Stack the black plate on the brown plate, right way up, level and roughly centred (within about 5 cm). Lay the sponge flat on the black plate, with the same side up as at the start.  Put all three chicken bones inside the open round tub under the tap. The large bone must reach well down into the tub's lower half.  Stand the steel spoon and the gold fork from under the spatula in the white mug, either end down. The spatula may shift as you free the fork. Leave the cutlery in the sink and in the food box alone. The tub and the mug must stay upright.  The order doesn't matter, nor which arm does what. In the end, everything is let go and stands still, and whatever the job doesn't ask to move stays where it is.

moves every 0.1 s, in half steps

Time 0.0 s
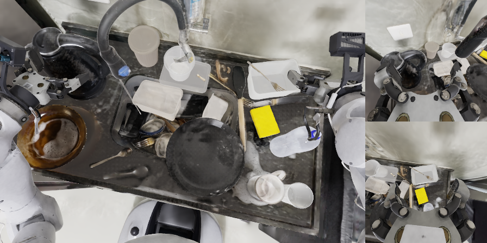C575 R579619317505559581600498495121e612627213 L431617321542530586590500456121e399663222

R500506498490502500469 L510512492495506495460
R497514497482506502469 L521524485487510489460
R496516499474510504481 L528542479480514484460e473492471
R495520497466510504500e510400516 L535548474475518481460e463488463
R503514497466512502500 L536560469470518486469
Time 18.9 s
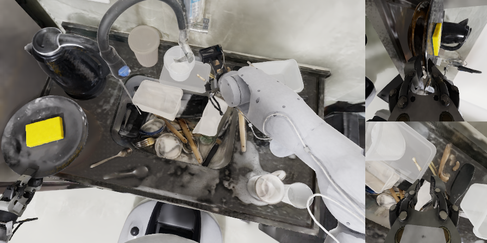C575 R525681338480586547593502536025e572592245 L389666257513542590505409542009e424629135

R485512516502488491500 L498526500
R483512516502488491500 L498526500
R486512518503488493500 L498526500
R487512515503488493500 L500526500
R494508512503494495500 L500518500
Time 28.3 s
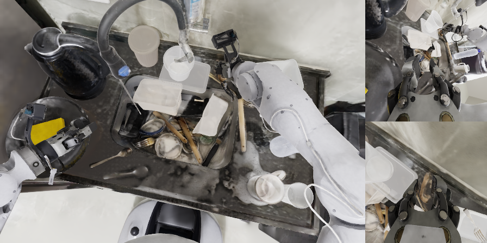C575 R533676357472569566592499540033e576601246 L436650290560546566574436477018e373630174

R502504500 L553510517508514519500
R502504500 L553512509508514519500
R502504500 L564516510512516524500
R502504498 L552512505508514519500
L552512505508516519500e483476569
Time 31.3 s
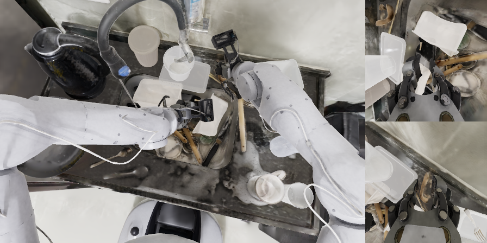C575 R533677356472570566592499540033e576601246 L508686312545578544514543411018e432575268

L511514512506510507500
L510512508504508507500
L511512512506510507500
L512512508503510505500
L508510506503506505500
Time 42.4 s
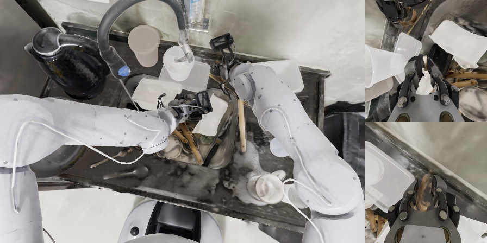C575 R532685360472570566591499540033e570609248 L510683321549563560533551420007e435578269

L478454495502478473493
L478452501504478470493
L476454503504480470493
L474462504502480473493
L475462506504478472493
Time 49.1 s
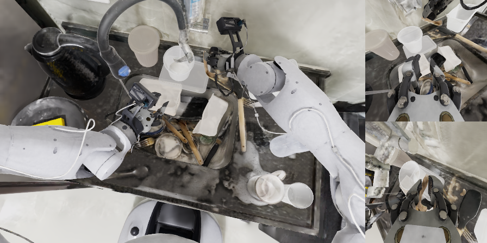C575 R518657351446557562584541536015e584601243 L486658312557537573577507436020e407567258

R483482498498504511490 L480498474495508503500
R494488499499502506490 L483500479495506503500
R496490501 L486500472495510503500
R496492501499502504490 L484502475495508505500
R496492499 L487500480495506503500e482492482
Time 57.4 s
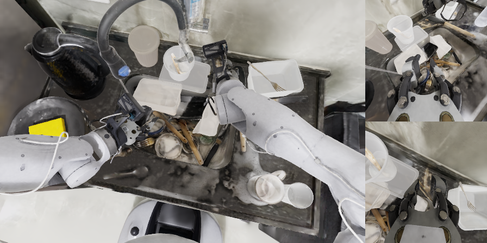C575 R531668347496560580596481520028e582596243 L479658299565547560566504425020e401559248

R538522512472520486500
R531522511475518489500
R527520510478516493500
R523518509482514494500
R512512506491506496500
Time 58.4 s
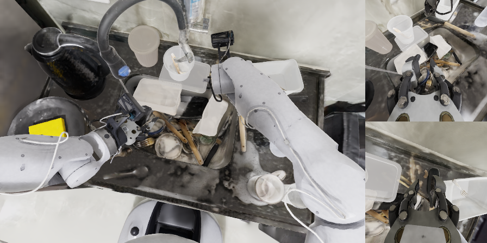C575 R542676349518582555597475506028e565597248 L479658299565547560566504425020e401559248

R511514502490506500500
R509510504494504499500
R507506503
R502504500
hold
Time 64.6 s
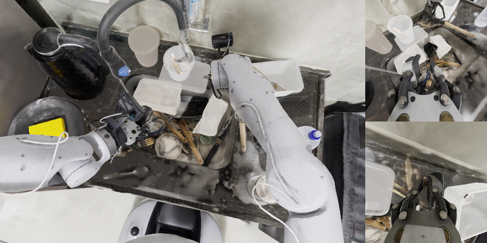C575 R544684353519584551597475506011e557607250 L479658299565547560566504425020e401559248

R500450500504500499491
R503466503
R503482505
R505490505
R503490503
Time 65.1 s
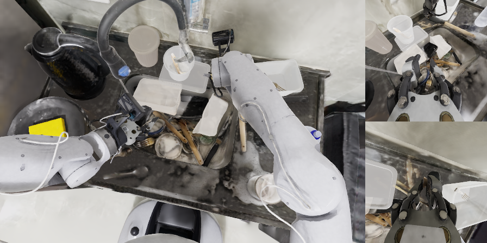C575 R544680352519584551596474507010e559603250 L479658299565547560566504425020e401559248

R503490503
R503488505
R503492505
R503496503
R500500500
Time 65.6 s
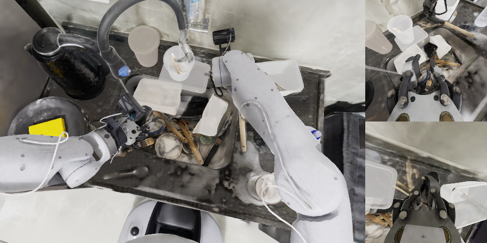C575 R544679353519583552596474506000e559603250 L479658299565547560566504425020e401559248

R500500500
hold
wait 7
R500502500503506503530
R500502498506512509530
R499506496511518514522
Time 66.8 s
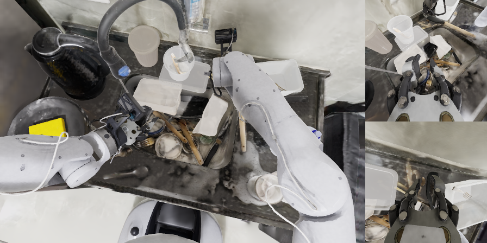C575 R544679353519582554598478498027e561603249 L479658299565547560566504425020e401559248

R501510496514522517505
R501512494513522520500
R500514492513522520500
R499510494507514511500
R499510494
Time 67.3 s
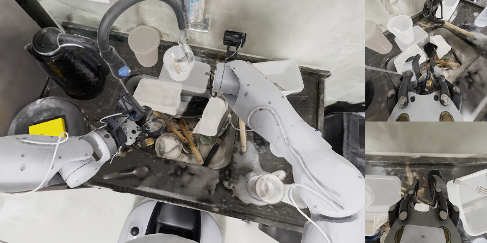C575 R544680353518578560598492481030e568605248 L479658299565547560566504425020e401559248

R497506497
R498504498
R498504498
R498504498
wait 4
R501510504493500504500
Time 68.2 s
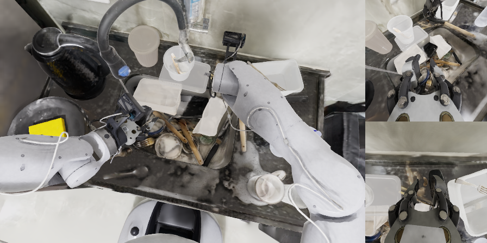C575 R544681352518578559598492481030e567605248 L479658299565547560566504425020e401559248

R501520506485500505500
R504520507489500505500
R501518506495500503500
R500512502
R496506501
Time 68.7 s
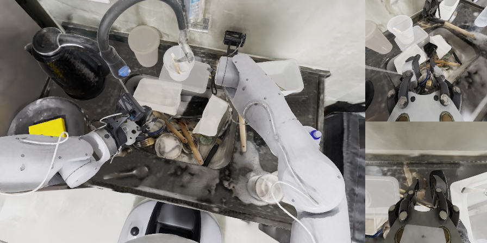C575 R544685354515584553598495481030e562609250 L479658299565547560566504425020e401559248

R490502502
R486502503
R490502502
R492504500
R492508500501500504500
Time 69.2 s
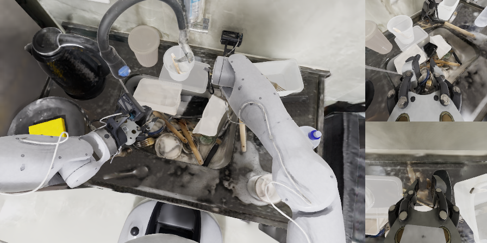C575 R542686354514584553598496481030e559610250 L479658299565547560566504425020e401559248

R488508501
R490504500501500504500
R494502499
hold
hold
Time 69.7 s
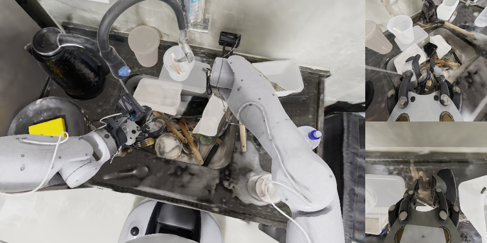C575 R540686354512584553598498481030e559610250 L479658299565547560566504425020e401559248

hold
hold
R504500501500500502470
R506502501500500502470
R506502501500500500484
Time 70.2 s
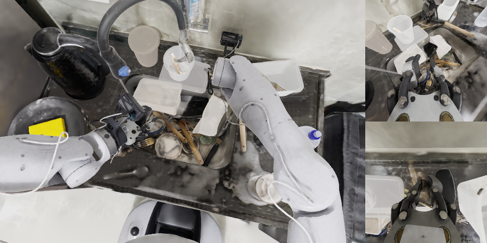C575 R541687354512584553598498481012e561610250 L479658299565547560566504425020e401559248

R500502500500500500490
R500502500500500500490
R500502500500500500490
R497488497502498500490
R496472493504496499490
R496462493504494499490
R499460496506494499490
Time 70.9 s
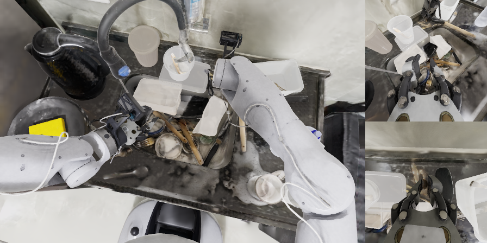C575 R540682352511583555599498484012e564607249 L479658299565547560566504425020e401559248

R500474498
R502488500
R502496502
R500496502
R500496502
R500496502
R500496502
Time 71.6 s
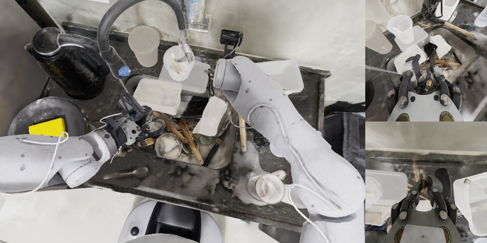C575 R540680352510582556599498485012e566605249 L479658299565547560566504425020e401559248

hold
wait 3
R486490491508496500490
R474482483516492498490
R458474470520486500490
R451468466526484498490
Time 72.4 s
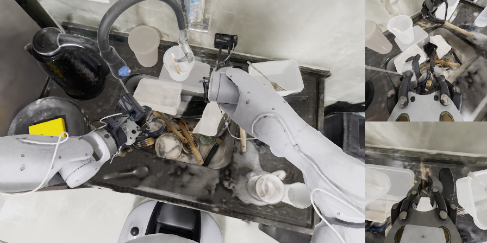C575 R533675349507573568600498491012e574603247 L479658299565547560566504425020e401559248

R467480473516490500490
R465482471516488500490
R458468470527486500490
R465484473515488501490
R465488473515488501490e513498495
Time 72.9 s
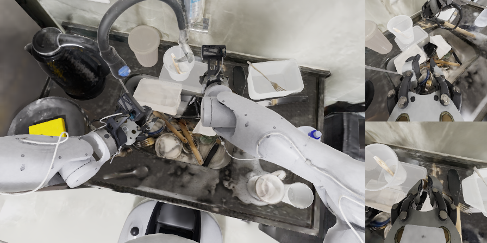C575 R524668343499559581600499502012e581603244 L479658299565547560566504425020e401559248

R457474471527486500490e515502493
R468488475516490500490
R468492478516490500490
R456480479527486500490
R442482470527482500490
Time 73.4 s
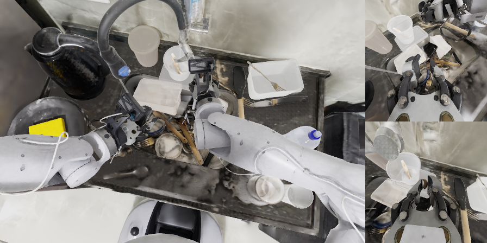C575 R513660338489538592599497513012e583606243 L479658299565547560566504425020e401559248

R449486475525484501490e493510504
R468496485515490501490e491500504
R472498486512490499490
R471488488516490500490
R470498486512492499490
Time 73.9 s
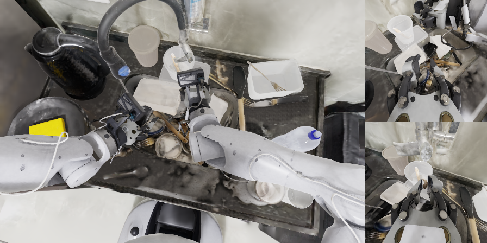C575 R504656335480521596597494521012e582608244 L479658299565547560566504425020e401559248

R475502487508494500490
R481500490506494501490
R486502493506496501490e489492505
R486502493506496501490e485490505
R482498494506494499490
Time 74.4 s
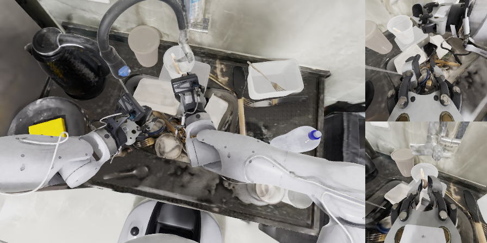C575 R500655333476515596597493525012e580608245 L479658299565547560566504425020e401559248

R487496495506496499490
R489498496506498501490
R493502497
R498506498e494494501
Re494490501
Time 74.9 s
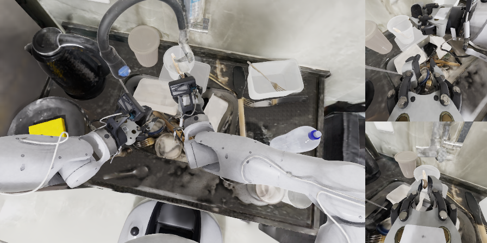C575 R498654332475511596596493526012e578608245 L479658299565547560566504425020e401559248

hold
hold
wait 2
R488502519498500498490
R477502536495500497490
R468498550497500497490
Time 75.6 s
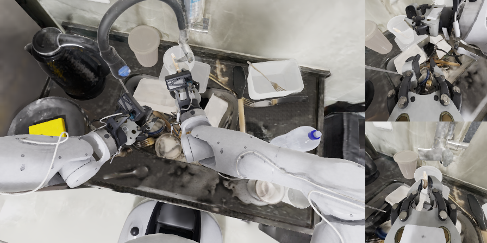C575 R495655337475514596596492527012e574607247 L479658299565547560566504425020e401559248

R467498553497500497490
R474500541
R481502533497500497490
R484508528495500495490e464488506
R485504526e466488506
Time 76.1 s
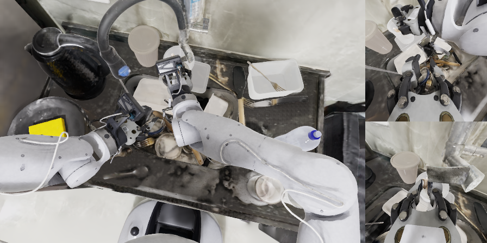C575 R490656346475518595596491527012e564606249 L479658299565547560566504425020e401559248

R489500517
R495504513497500497490
R497510513
R497506513498500498490
R496508511496500499490
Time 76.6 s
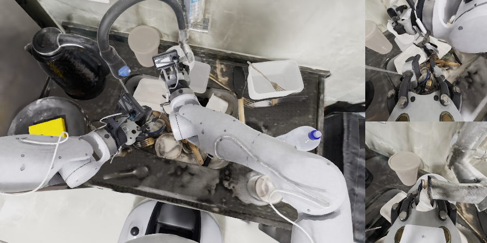C575 R488657350475520595596489527012e560605250 L479658299565547560566504425020e401559248

R496510511497500497490
R496510511497500497490
R497508505
R498504500
hold
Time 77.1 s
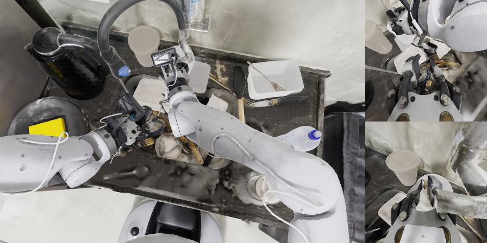C575 R488659352476522594595488527012e558605250 L479658299565547560566504425020e401559248

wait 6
R500498500500500500514
R500496500500500500511
R500496500500500500507
R500496502
hold
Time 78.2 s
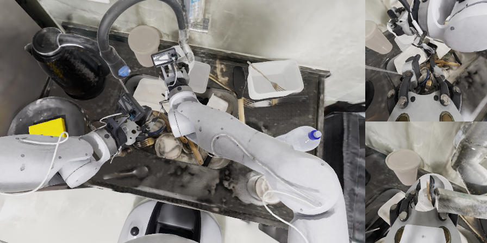C575 R488659352476522594595488528021e558605250 L479658299565547560566504425020e401559248

hold
hold
hold
hold
R507488478505500505500 L500500500500500500540
R515476456510500508500 L500500500500500500540
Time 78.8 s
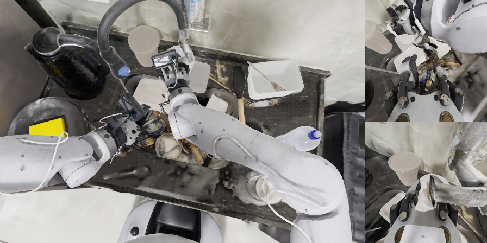C575 R488656349475519595596489527021e561605249 L479658299565547560566504425043e401559248

R528486442506500507500 L500500500500500500540
R540496440503500505500 L500500500500500500524
R544498439 L500500500500500500512
R529500463
R533504472494496501500 L520502498498502502500
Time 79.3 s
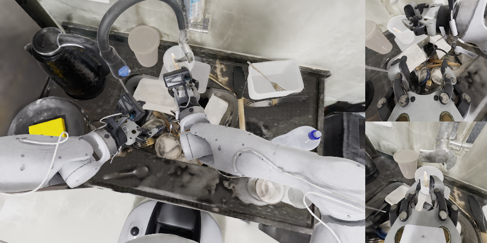C575 R496655336473516595596492528021e574603247 L479658299565547560566504425076e401559249

R547508465490492500500 L538506496
R554514477484488493500 L559510491497504503500
R548516495479486490500e532440476 L569514488493504504500
R536504504486490493500 L555508490497504503500
R534506507486490491500 L555508490497504503500e522516524
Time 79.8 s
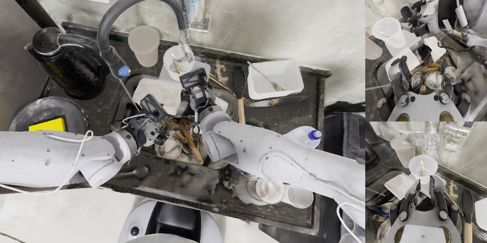C575 R505659332464532588591493541021e582593242 L493660298565551557564503424076e409561254

R536516504479486488500 L565512489495504503500e529520528
R537506510486490491500 L559506491496504501500
R538504512488490490500 L557508489497504503500
R539516508481488488500 L565512489495504505500
R538510512486492491500 L557510489495504503500
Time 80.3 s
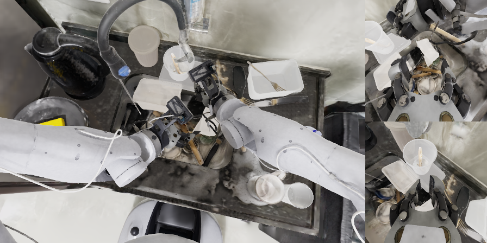C575 R511663332457549576585493552021e584586239 L506662296564555553563502422076e417564260

R536508514486490491500 L557510491497504503500
R540516512479486488500 L566514491497502505500
R536510514485492489500 L559510489497504503500e535522519
R534512515487492489500 L559512489495504503500e533524517
R533520509481486488500e495510507 L564516492495502503500
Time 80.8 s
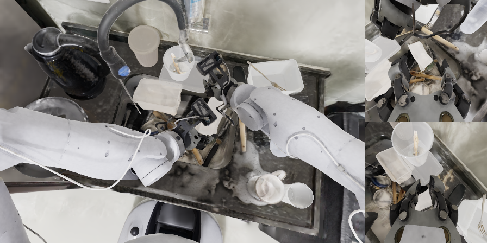C575 R520667334454565560577495564021e583584239 L522665294563559550561502421076e428568264

R532514513485490489500e497514507 L557512489
R530518514486490491500 L555516490497502503500
R531524509481486488500 L563520490495504505500
R529520512485490487500 L557514491497504503500
R527522512487490487500 L556518492497502503500
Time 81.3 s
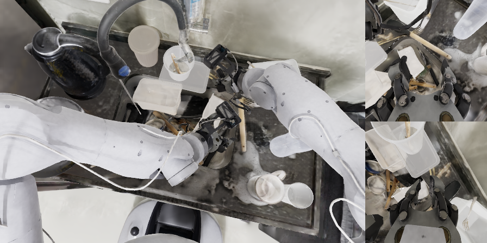C575 R527671336456577546570497572021e580587241 L536668292563562547559501419076e440572266

R526526508485488487500 L555522490495502503500
R526526508487490489500 L553518488
R513516505492496494500 L530510495
R509514504495498495500 L523510495498502502500
R511514504492494494500 L526512496
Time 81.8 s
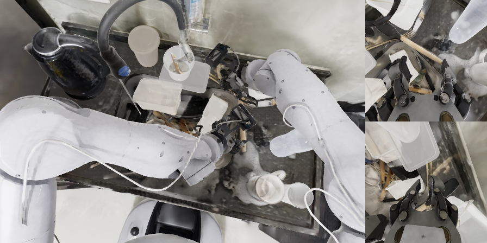C575 R532675338460585535563499577021e575592245 L545672291562565544558500419076e449576266

R513516503492494494500 L529510493498502502500
R509514504495496495500 L521510493
R507512503495498495500 L518506496e507516505
R504510501497498497500 L516508496496500501500e505516505
R504510501497498497500 L514506497
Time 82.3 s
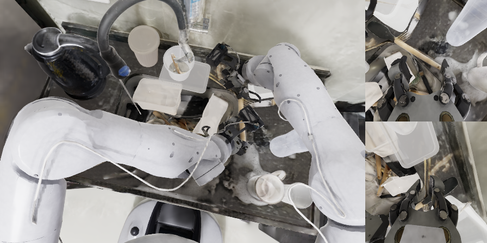C575 R535678338463588528560499580021e571596247 L551674290561566543557500418076e453579267

R506510501497498497500 L514504497
R504508501497498497500 L513506495
R504508499495498497500 L511506495
R500506500 L505504497
R498506500 L503504497
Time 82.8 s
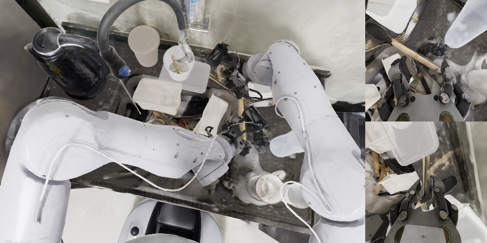C575 R536679339465590526559500581021e569598248 L553675289562566543557499418076e454580266

R498504498
hold
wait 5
R493512504500498500500 L504514501
R487522505 L507524503
R487524505 L507528503
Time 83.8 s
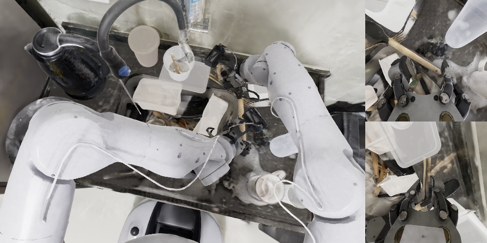C575 R534682339464590525558500581021e567601248 L554678289561567543558499418076e456583267

R491518504 L505520503
R495514503502498500500 L502516502
R498514502 L502514502
R500514502 L502514500
R500512502 L500512500
